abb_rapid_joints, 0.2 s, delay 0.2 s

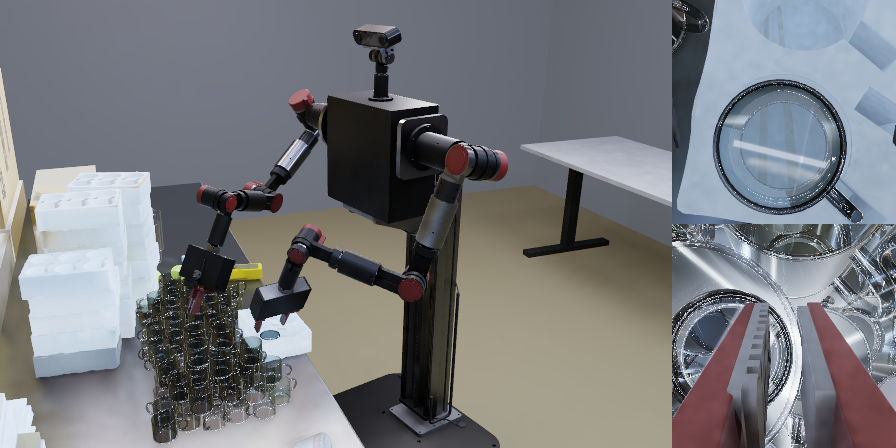R joints 145 -106 -112 -51 4 79 11, 604 -54 154, 47 13 -87, 28 -96 1, 8. L joints -105 -99 138 -91 -24 83 40, 418 20 92, 1 -51 -86, -100 1 -2, 69. Torso joints 650. Base. Camera 1165 1460 964, -52 -78 -34, -83 55 0
T_ROB_R: MoveAbsJ [145.4,-105.5,-112.1,-51.5,4.1,78.9,11.2], vmax, fine, tool0;
T_ROB_R: g_MoveTo 8.4;
T_ROB_L: MoveAbsJ [-104.5,-99.2,137.6,-90.7,-23.7,82.8,39.5], vmax, fine, tool0;
T_ROB_L: g_MoveTo 69.5;
Set_torso [649.6];
Set_base [0.0,0.0,0.0];

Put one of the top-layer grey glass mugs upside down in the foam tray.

T_ROB_R: MoveAbsJ [147.6,-105.9,-111.1,-54.1,4.1,83.7,11.0], vmax, fine, tool0;
T_ROB_R: g_MoveTo 1.8;
T_ROB_L: MoveAbsJ [-105.2,-99.0,131.1,-95.0,-31.6,83.6,39.6], vmax, fine, tool0;
T_ROB_L: g_MoveTo 70.0;
Set_base [-0.1,0.0,0.0];
